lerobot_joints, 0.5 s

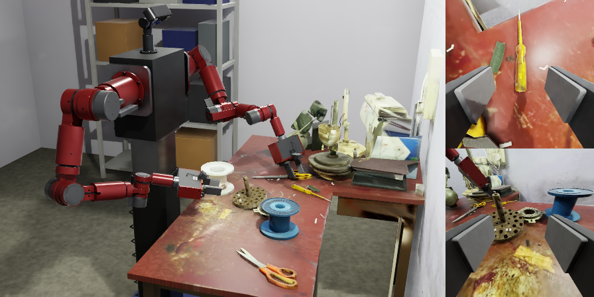R joints 91 -69 28 95 -78 -34 -80, 356 -184 101, 88 43 -19, 43 -90 -6, 56. L joints -124 -113 130 -61 5 71 -21, 591 113 76, 48 -22 -85, -43 -90 -1, 57. Camera 948 -1737 860, -32 88 -34, 94 34 0
{"right_j1.pos": 91.4, "right_j2.pos": -69.0, "right_j3.pos": 28.0, "right_j4.pos": 95.2, "right_j5.pos": -77.9, "right_j6.pos": -34.2, "right_j7.pos": -79.9, "right_grip.pos": 72, "left_j1.pos": -123.7, "left_j2.pos": -112.7, "left_j3.pos": 130.0, "left_j4.pos": -61.1, "left_j5.pos": 5.0, "left_j6.pos": 70.9, "left_j7.pos": -21.5, "left_grip.pos": 72}

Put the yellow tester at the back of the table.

{"right_j1.pos": 91.4, "right_j2.pos": -69.0, "right_j3.pos": 28.0, "right_j4.pos": 95.2, "right_j5.pos": -77.9, "right_j6.pos": -34.2, "right_j7.pos": -79.9, "right_grip.pos": 71, "left_j1.pos": -120.2, "left_j2.pos": -109.7, "left_j3.pos": 132.7, "left_j4.pos": -71.2, "left_j5.pos": 4.4, "left_j6.pos": 76.3, "left_j7.pos": -22.3, "left_grip.pos": 71}
